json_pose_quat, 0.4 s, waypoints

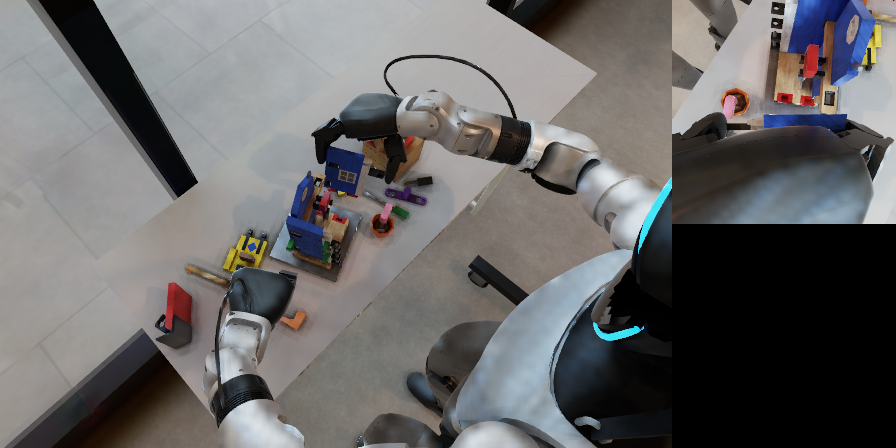R 359 -88 136, -17 46 -87, 88 47 8, 91, tips -24 30 129, -30 134 124, -51 43 53. L 308 142 45, -7 -2 -100, 30 -95 -1, 27, tips 20 64 126, 16 93 125, 47 33 51. Camera 134 191 719, 28 -30 -91, -73 -68 0
{"right": {"position": [0.359, -0.088, 0.136], "rotation": [0.196, -0.488, -0.835, -0.162], "gripper": 0.091, "thumb": [-0.024, 0.030, 0.129], "index": [-0.030, 0.134, 0.124], "middle": [-0.051, 0.043, 0.053]}, "left": {"position": [0.308, 0.142, 0.045], "rotation": [0.002, 0.988, 0.152, -0.035], "gripper": 0.027, "thumb": [0.020, 0.064, 0.126], "index": [0.016, 0.093, 0.125], "middle": [0.047, 0.033, 0.051]}}

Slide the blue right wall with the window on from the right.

{"right": {"position": [0.373, -0.076, 0.110], "rotation": [0.216, -0.540, -0.801, -0.143], "gripper": 0.066}, "left": {"position": [0.306, 0.141, 0.044], "rotation": [0.002, 0.988, 0.148, -0.036], "gripper": 0.023, "index": [0.016, 0.094, 0.125]}}
